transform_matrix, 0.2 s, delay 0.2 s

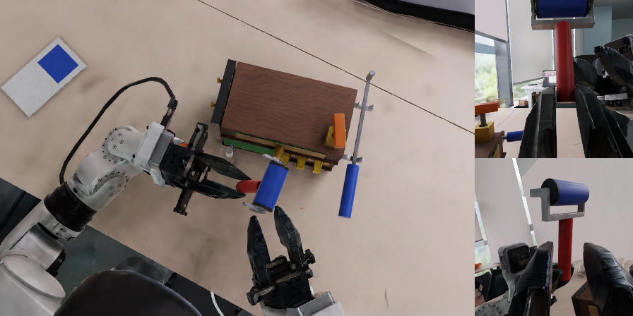R 204 -32 225, 61 63 48, 79 -57 -24, 26. L 227 18 199, 12 -90 42, -99 -13 0, 14. Camera 146 -27 832, 17 10 -98, 50 -87 0
right matrix: -0.124 0.786 0.606 0.204 -0.520 -0.572 0.634 -0.032 0.845 -0.237 0.480 0.225; gripper: 0.026
left matrix: -0.057 -0.991 0.118 0.227 0.417 -0.131 -0.899 0.018 0.907 -0.002 0.421 0.199; gripper: 0.014

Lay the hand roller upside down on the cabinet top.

right matrix: -0.110 0.794 0.598 0.219 -0.536 -0.554 0.637 -0.017 0.837 -0.251 0.486 0.237; gripper: 0.027
left gripper: 0.000
